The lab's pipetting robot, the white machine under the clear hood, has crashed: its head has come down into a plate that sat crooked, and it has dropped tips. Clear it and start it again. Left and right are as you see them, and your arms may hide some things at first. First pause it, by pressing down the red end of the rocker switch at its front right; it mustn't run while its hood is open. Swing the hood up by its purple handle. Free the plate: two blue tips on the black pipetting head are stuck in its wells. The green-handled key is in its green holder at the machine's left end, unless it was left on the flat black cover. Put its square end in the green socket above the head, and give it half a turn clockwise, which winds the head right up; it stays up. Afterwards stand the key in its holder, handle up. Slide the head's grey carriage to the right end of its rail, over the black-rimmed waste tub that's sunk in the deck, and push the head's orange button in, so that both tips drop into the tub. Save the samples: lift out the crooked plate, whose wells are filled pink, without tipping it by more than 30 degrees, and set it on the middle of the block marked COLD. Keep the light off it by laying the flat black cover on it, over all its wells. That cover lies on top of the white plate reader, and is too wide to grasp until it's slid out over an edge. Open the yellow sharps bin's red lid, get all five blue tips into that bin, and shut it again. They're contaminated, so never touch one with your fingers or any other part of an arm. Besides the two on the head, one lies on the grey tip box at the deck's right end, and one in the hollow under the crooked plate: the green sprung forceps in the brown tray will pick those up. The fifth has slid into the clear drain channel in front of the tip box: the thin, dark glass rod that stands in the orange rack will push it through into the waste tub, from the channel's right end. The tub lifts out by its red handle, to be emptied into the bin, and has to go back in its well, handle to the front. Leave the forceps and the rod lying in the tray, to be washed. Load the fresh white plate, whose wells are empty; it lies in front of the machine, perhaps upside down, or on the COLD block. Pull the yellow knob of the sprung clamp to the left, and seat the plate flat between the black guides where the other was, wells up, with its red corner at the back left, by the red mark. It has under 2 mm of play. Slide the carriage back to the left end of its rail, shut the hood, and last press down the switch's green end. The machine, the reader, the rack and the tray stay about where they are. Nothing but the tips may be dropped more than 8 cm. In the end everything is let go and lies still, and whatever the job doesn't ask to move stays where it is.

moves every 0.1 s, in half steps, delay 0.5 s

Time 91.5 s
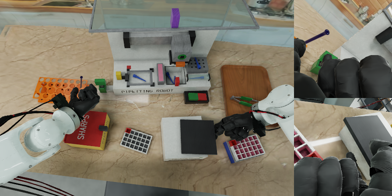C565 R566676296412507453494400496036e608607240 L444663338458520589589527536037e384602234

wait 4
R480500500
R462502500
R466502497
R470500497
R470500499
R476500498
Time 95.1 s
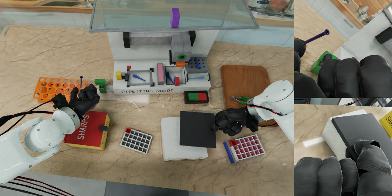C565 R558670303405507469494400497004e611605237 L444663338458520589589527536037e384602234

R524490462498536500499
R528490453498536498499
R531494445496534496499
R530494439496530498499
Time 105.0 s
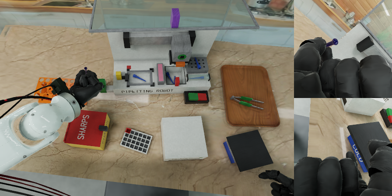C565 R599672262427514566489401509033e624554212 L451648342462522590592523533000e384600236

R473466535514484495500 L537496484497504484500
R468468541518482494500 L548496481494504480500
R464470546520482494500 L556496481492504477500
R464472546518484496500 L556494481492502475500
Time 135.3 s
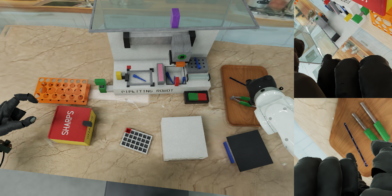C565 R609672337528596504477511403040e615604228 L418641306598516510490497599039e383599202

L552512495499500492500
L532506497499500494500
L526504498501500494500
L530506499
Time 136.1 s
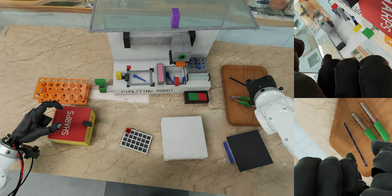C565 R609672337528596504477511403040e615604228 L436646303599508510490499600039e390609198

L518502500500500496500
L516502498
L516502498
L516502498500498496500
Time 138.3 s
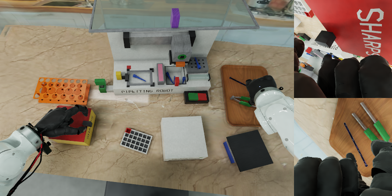C565 R609672337528596504477511403040e615604228 L447666305576565493497514599039e394614197

hold
L514514499
L528528497500498502500
L532528495
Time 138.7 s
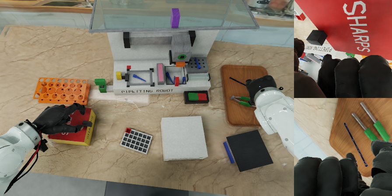C565 R609672337528596504477511403040e615604228 L445666306571570493495515599039e394614197

L528522497
L514512501500500500460
L506504499500500500460
L500500500500500500492
L500502500500500500492
L500502500500500500492
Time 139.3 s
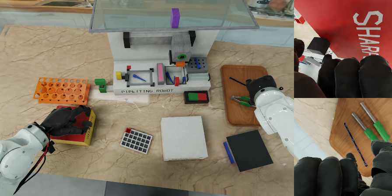C565 R609672337528596504477511403040e615604228 L450671306570571494494515599039e396616198

L494480501499500488492
L490458499498500476492
L480446500497500470492
L474442502497500466492
L466444503497500466492
L460446504497500466492
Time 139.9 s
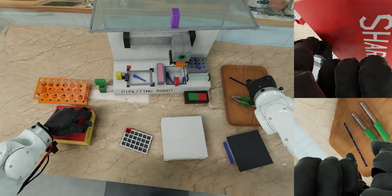C565 R609672337528596504477511403040e615604228 L450669306573568493495516599011e396617198

L452452505497500466492
L448456505497500466492
L446464507497500470492
L447470509497500472492
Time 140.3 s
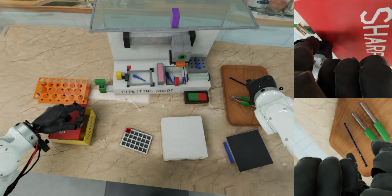C565 R609672337528596504477511403041e615604228 L446657306588547492499519598011e395615198

L447476509497498472492
L446482507498500474492
L446486507498500474492
L446490507498500474492
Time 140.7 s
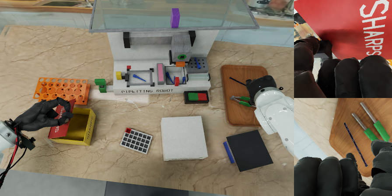C565 R609672337528596504477511403041e615604228 L438648307596525490504521598011e393614199

L446496507498498474492
L445500509498498474492e517528533
L467504507499500486492e520528520
L471506509499498486492
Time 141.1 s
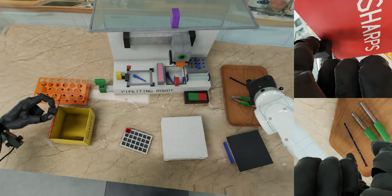C565 R609672337528596504477511403041e615604228 L426642308599501490510521597011e391613205

L466508505496498482492
L466510505497498484492
L480508504497498492492
L484508503497500494492e519522514
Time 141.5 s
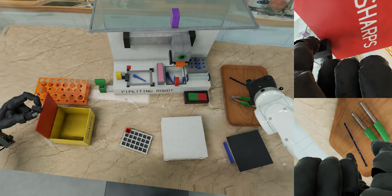C565 R609672337528596504477511403041e615604228 L417641309598484490514520597011e392616211

L484510502497500494492e524524516
L484510503499498492492
L486510501497498494492
L486510501497500494492
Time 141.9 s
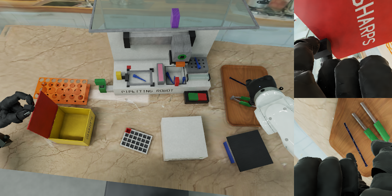C565 R609672337528596504477511403041e615604228 L411641310596474491515520597011e395619215

L488510501497500494492
L488508503
L496508500
L500506500
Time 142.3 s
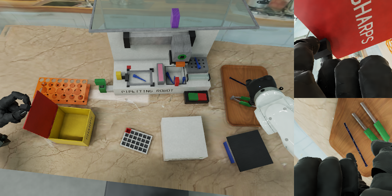C565 R609672337528596504477511403041e615604228 L408642310595470491516519597011e397622218

L502506498
L502506498
L502506500
L502506500
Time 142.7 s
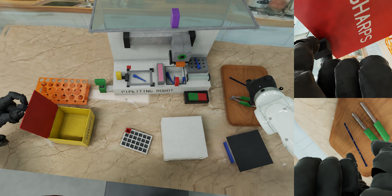C565 R609672337528596504477511403041e615604228 L406642310594467491516519597011e398623220

L502506498
L502506498
L502506498
R498518498 L502506498498502498514
R498538498500502500500 L502506498498500498513
R495552494 L504504500500500500528
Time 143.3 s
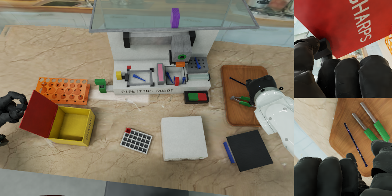C565 R609672337528596504477511403041e615604228 L406642310594467491516519597011e398623220

R495554494500504500500 L502500498500500500522
R498552496 L478496502500500500510
R498552496 L456496504
R500532498 L463492508
R500524498 L485494507
R500524500 L498496502
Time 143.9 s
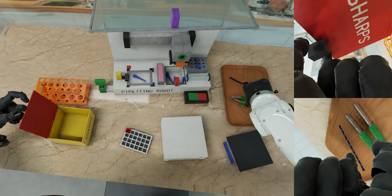C565 R609680337528596505475512404041e613607229 L406643310594466491516520597037e398623222

R500520496498500500467 L498498502
R500508496498500500467
R500502498500500500490
hold
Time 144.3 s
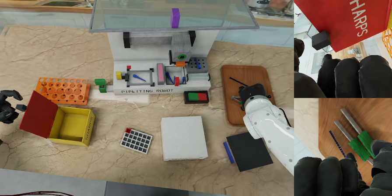C565 R608687337528596504475512404041e610610230 L400643310594466491516520597038e397622225

hold
hold
R500488500
R500478500
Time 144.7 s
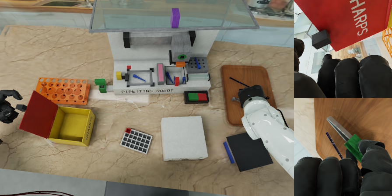C565 R608689337528596504474511404014e609611231 L400643311594466491516520597038e397622225

R502474502
R502480504
R502482504
R502480504
R504478504
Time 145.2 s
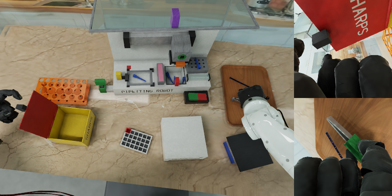C565 R608688336528596504475511404014e610611230 L400643311594466491516520597038e397622225

R504478504
R504478504
R502482504
R502488504
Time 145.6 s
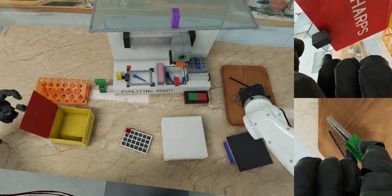C565 R608685336528596503475511404014e611609230 L400643311594466491516520597038e397622225

R502492504
R502494504
R502494504
R502496502
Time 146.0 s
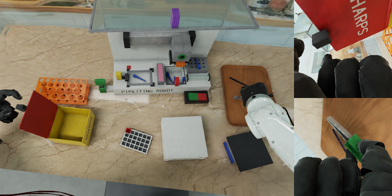C565 R608682336528596504475511404014e612608229 L400643311594466491516520597038e397622225

R502496502
hold
hold
hold
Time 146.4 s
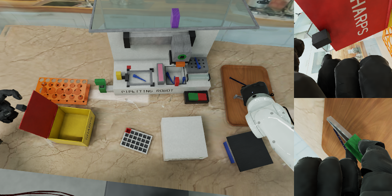C565 R608682336528596504475511404014e612608229 L400643311594466491516520597038e397622225

hold
R486488503509502513500
R471474507519504526500
R469468507523506530500
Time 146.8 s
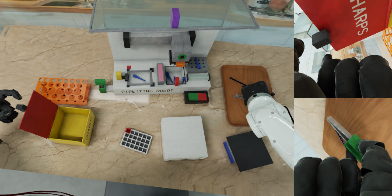C565 R608681337528596504474511404014e612608228 L400643311594466491516520597038e397622225

R466470505523506528500
R464472505525506528500
R462472506525508528500
R464472505525508526500
R461472508527506526500
R457474508527508528500
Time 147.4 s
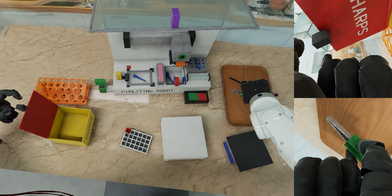C565 R601675339508598519468520408014e613608225 L400643311594466491516520597038e397622225

R455476508525508528500
R455474510525508528500
R455474510527510526500
R455476512527512526500
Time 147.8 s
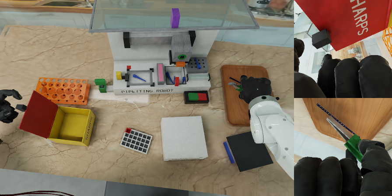C565 R594667342490592538458531415014e613610220 L400643311594466491516520597038e397622225

R453478512525510528500
R455478514525512528500
R459478516525514528500
R456480518525514528500
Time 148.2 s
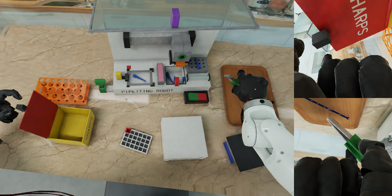C565 R586660344477579556446538425014e608616218 L400643311594466491516520597038e397622225

R458482520523514528500
R456484522521516528500
R456484524523516528500
R456484526521516528500
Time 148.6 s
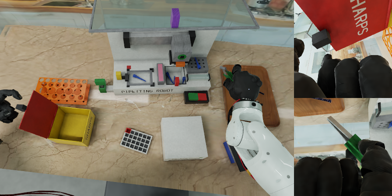C565 R577655347469564570435540435014e601624217 L400643311594466491516520597038e397622225

R459486530519518530500
R459486536517520531500
R459490538515520531500
R466494539513520529500
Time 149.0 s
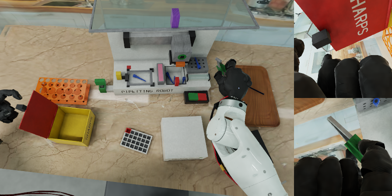C565 R569650352466543583421536450014e587633220 L400643311594466491516520597038e397622225

R471502537508518523500
R477502530504514520500
R486502517501508512500
R491502515501506508500
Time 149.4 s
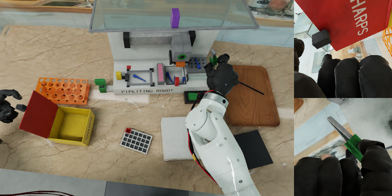C565 R561646359472522593408522467014e568637227 L400643311594466491516520597038e397622225

R495508515499508508500
R494506517499506506500
R493506515499506506500
R495506515499506506500
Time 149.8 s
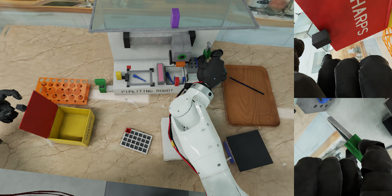C565 R556646365479515597403511477014e556637235 L400643311594466491516520597038e397622225

R491506515501506506500
R493504513501506506500
R495504507
hold
